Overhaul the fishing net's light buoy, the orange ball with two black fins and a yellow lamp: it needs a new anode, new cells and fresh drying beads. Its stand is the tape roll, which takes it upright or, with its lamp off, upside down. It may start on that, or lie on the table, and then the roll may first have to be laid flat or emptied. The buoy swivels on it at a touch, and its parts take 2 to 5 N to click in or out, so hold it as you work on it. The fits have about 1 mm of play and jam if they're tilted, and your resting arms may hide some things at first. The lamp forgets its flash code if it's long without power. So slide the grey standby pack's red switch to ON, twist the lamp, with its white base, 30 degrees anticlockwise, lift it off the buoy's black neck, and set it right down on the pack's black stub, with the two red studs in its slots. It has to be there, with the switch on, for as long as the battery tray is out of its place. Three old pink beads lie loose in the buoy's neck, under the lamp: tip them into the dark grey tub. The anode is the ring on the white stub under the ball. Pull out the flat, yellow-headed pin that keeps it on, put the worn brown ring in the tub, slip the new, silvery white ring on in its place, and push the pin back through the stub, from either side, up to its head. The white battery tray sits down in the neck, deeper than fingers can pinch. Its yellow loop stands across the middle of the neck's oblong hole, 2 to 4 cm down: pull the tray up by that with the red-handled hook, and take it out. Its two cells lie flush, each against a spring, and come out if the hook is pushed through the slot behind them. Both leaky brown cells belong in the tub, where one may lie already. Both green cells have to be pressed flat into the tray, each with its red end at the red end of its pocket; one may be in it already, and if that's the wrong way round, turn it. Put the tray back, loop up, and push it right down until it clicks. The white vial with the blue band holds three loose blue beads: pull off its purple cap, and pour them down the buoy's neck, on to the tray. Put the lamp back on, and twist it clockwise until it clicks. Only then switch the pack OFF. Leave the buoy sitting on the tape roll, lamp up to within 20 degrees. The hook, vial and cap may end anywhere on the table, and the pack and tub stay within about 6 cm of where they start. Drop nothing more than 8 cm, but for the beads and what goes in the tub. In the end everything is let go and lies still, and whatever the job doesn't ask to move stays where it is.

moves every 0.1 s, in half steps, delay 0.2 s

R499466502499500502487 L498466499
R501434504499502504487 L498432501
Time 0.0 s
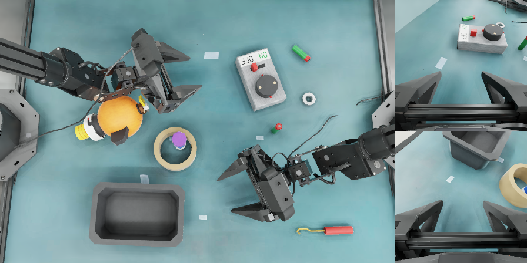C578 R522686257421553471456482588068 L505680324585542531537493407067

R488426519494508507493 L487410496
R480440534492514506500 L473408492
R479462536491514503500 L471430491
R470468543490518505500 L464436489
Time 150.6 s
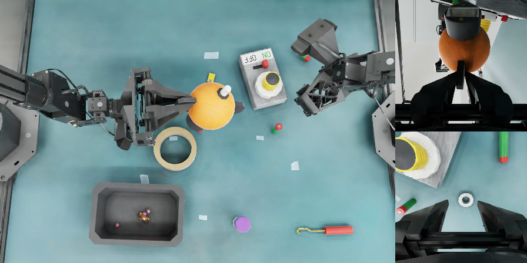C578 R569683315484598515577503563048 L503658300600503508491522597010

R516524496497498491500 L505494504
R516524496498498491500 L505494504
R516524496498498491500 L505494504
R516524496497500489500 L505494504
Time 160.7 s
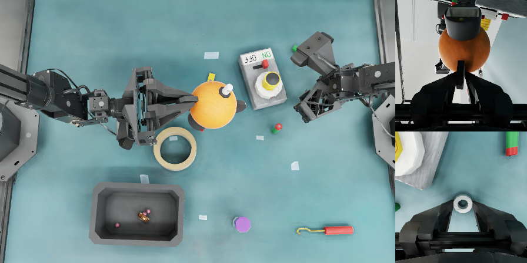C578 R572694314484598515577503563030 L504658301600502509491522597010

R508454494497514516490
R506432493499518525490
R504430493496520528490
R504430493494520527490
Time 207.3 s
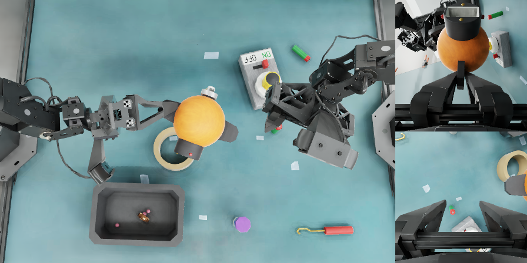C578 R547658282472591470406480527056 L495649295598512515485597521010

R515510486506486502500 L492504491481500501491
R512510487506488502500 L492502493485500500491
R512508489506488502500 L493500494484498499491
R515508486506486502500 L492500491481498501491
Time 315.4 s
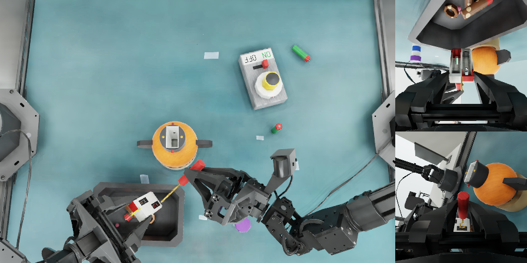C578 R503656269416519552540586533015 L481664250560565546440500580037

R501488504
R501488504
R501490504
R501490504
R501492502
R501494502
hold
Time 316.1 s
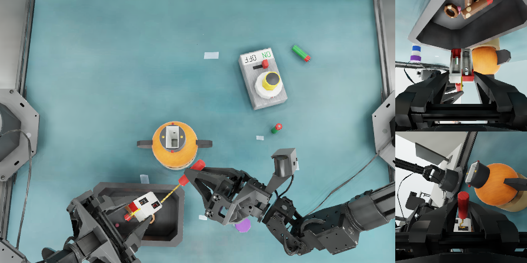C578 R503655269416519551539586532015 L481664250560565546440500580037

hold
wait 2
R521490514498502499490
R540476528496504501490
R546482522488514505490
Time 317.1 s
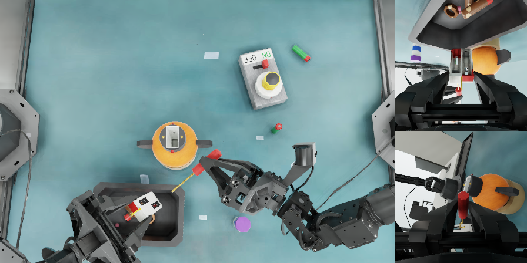C578 R512652273421520558537591518015 L481664250560565546440499580037

R538526484471530512490 L473434519475486495490
R536530485472530510490 L460434530468480495490
R536532484474530509490 L451440540466476496490
R522524488484520506490 L464462531475482499490
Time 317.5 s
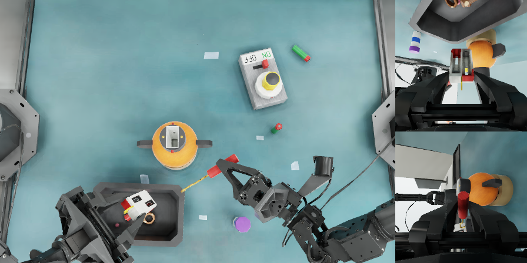C578 R519655271431526567529595494015 L477654253559569542435509576037

R524524488484520506490 L464464531473482498490
R529526486478524510490 L458460536470478497490
R521522485484518506490 L469470526476484497490
R523524484484518506490 L473474534475482499490
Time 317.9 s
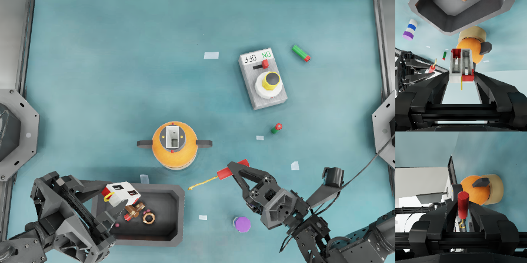C578 R525658270440532573520595475015 L470645259555576535427524564037

R529526486479524508490 L472472540470480497490
R536530484474528509490 L478468552464474496490
R537530482472530510490 L484470556461474497490
R539532482472530510490 L496480562461474497490
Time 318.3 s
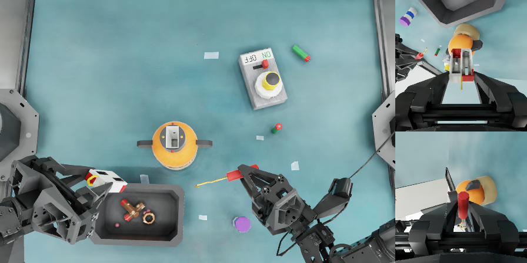C578 R530660269447538576510592461015 L466639265554579528421535551037

R539532482472530510490 L505486562461476497490
R539530480472528510490 L516494565461476497490
R537530480472528510490 L526498568461474497490
R537526480472528510490 L533502570459474496490
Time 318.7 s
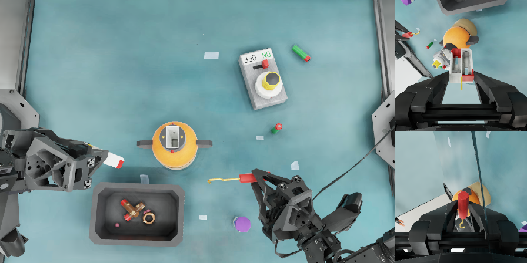C578 R536665267458548577494583445015 L467635276552584517416546529037

R537522482472530510490 L538504568459476496490
R523514486479520506490 L529502544472482496490
R523514484479518508490 L532504541470482495490
R528516481474524511490 L539504545464482494490
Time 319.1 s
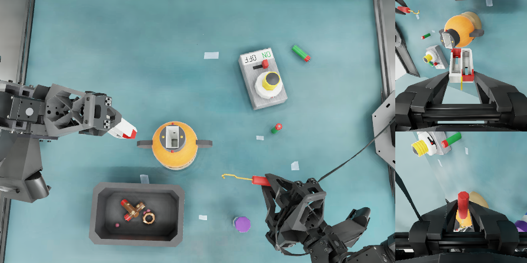C578 R543669265467558575477572434015 L472636289551585507414551506037

R537520480469528512490 L549506560460474494490
R541524483469528512490 L553510561458472494490
R542526483469528512490 L557516548457474491490
R542526483470528510490 L558522544457472491490
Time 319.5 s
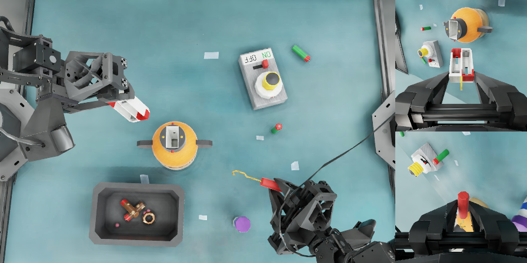C578 R547671262473567569461558429015 L477639298552585497415551487037

R542526483470528510490 L560530538457472491490
R542526483470530510490 L561536535457472491490
R542526483470530510490 L561544526457472489490
R543526481470528510490 L562550523459472490490
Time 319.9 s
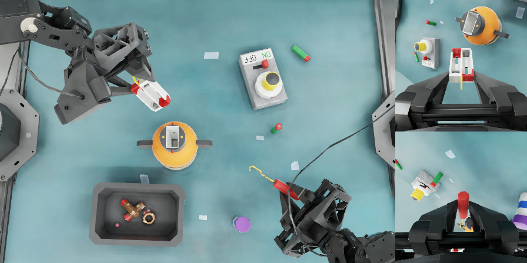C578 R554674260479577560444541428015 L485645305555582485420547463037

R531520486482518505490 L544532515473480494490
R531520488481518507490 L540538512470480495490
R534522485476524510490 L547548512466478494490
R529518488482518505490 L538536513475482495490
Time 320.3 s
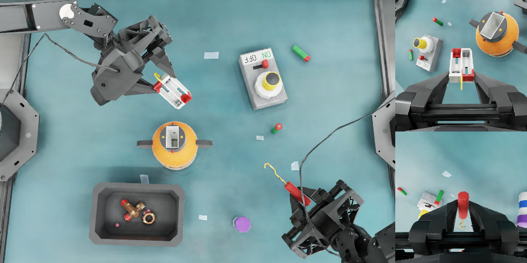C578 R559677258481584552431526432015 L493653308560576477427541446037

R529520488480518504490 L537538515473480494490
R533524487477522508490 L545546517468476495490
R529520488482518505490 L539536518475478495490
R529522488482518505490 L541538516473478494490
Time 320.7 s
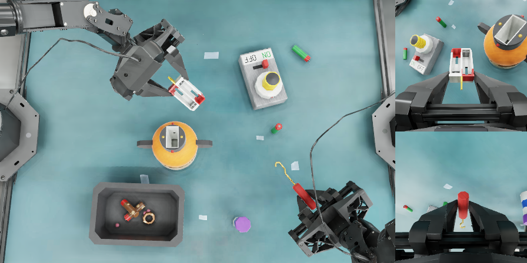C578 R563679256482589542422513439015 L499662310564571471434532432037

R533526487477522506490 L549544519467476492490
R526522489482516503490 L539532518475480495490
R524524488484516504490 L540532518473478494490
R526530489484518506490 L547538518469478493490
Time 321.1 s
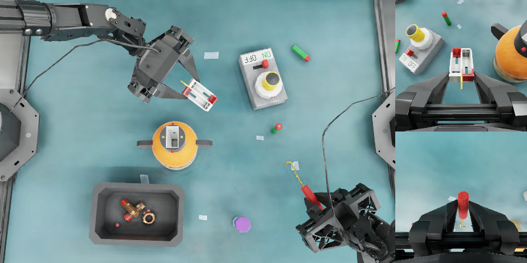C578 R568682255481593533415501448015 L506672312569565468444521420037

R522526490486512504490 L539530516475482495490
R515530492494508500490 L535524517477484493490
R510534495 L535522517479484494490
R509538497499504498490 L531522513481486494490
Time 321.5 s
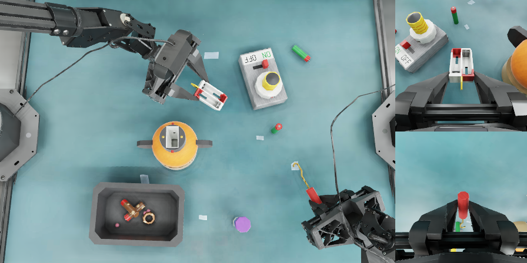C578 R570684253480594528412494454015 L511678313572560466450511414037

R511538499 L528514512485488494490
R509528498 L520510510489490495490
R508522500 L516508511493494494490
R508518500 L512506508495496494490
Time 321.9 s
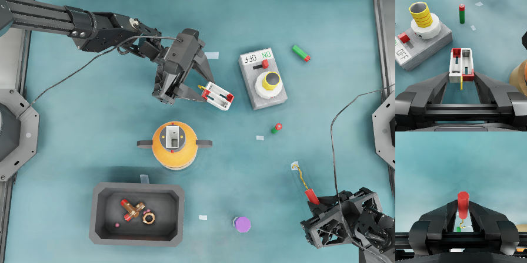C578 R570688253479594526411493454015 L514684314575557465456502410037

R508518500 L512504510495494494490
R508516500 L512504508495496494490
R508516500 L512504508497496495490
R508516500 L510502507497496495490
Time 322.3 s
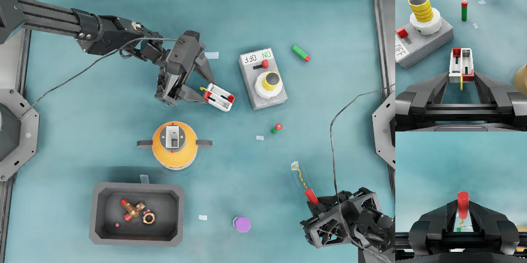C578 R570688253479594526411493454015 L515687314575556465457501410037

R508516500 L508494507497496495490
R508516500 L508490507
R508516500 L508488507
R506512500 L507488506
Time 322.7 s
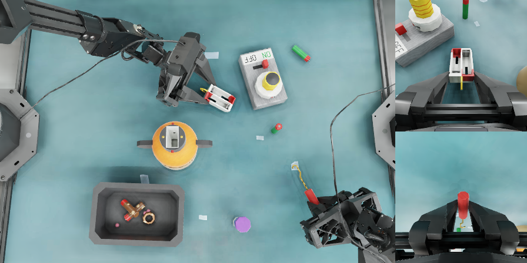C578 R570688253480594527411494454015 L515689314576555465458501409037

R507510498 L507488506
R506510500 L507488506
R506510500 L507488506
R506510500 L507488506
R506510500 L507490506
R506510500 L507488506
R506510500 L507488506
R506510500 L506490508
R504506499 L506488508
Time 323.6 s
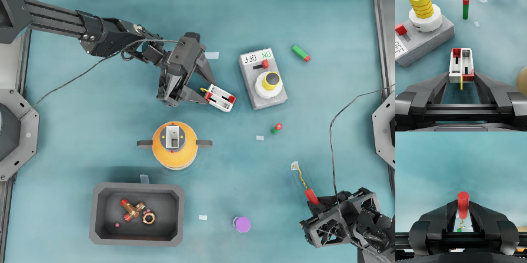C578 R570689253480594527411494455015 L515689314576555465458501409037

R504504501 L507490506
L507490506
L507488506
L507490506
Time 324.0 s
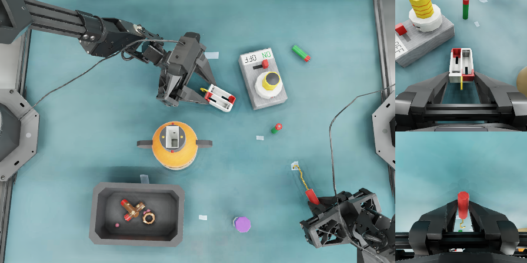C578 R571689253481594527411495455015 L515689314576555465458501409037

L507490506
L507490506
L506490508
L504492507
L505492506
L505490506
L505492504
L504494501
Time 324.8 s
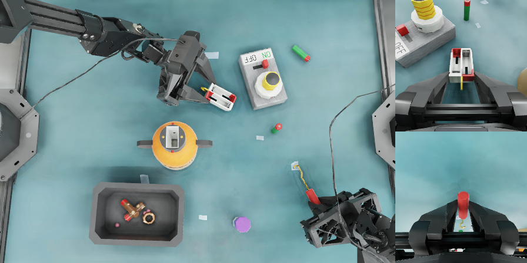C578 R571690253481594527411495455015 L515688315577554465458500409037

L502496501
L502500501
L502508501
L502510501
